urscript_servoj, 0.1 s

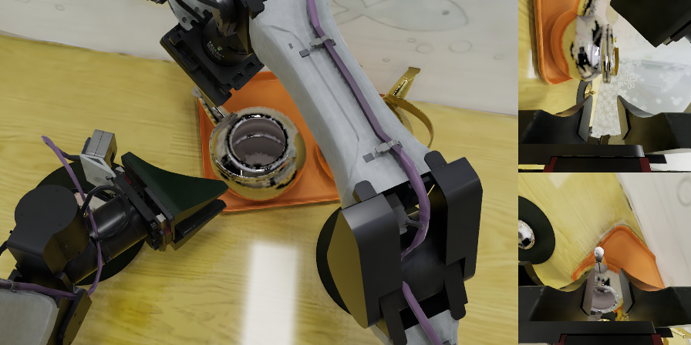R joints 30 140 135 -62 -15 -22, 449 64 109, 20 42 -88, 82 -56 -8, 42. L joints -10 96 13 70 33 -84, 299 53 105, 71 -68 -20, 17 -12 98, 42. Camera 100 -23 699, 37 4 -93, 10 -100 0
servoj([0.5163, 2.4384, 2.3573, -1.0822, -0.2704, -0.3754]) # right
rq_move(132) # right
servoj([-0.1782, 1.6768, 0.2192, 1.2201, 0.5803, -1.4699]) # left
rq_move(131) # left

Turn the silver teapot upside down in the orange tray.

servoj([0.5237, 2.4560, 2.3715, -1.1137, -0.2810, -0.3739]) # right
rq_move(130) # right
servoj([-0.1839, 1.6697, 0.2158, 1.2294, 0.5638, -1.4800]) # left
